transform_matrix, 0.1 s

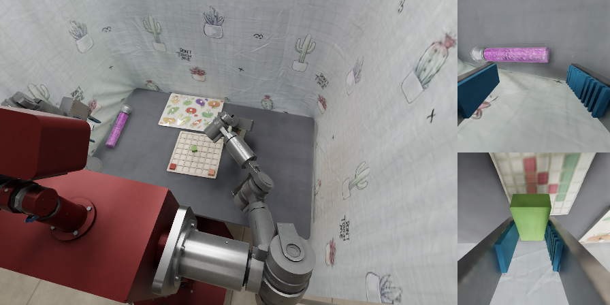R 616 -169 53, 57 -6 -82, 9 100 -1, 28. L 374 395 150, 33 1 -94, -94 -3 -33, 74. Camera -36 -268 910, 49 11 -86, 22 -97 0
right matrix: -0.814 0.091 0.574 0.616 0.070 0.996 -0.058 -0.169 -0.577 -0.007 -0.817 0.053; gripper: 0.028
left matrix: 0.027 -0.943 0.331 0.374 -1.000 -0.025 0.008 0.395 0.001 -0.331 -0.944 0.150; gripper: 0.074

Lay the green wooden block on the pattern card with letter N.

right matrix: -0.816 0.056 0.576 0.615 0.042 0.998 -0.038 -0.167 -0.577 -0.007 -0.817 0.050; gripper: 0.017
left matrix: 0.027 -0.944 0.329 0.373 -1.000 -0.026 0.007 0.394 0.002 -0.329 -0.944 0.148
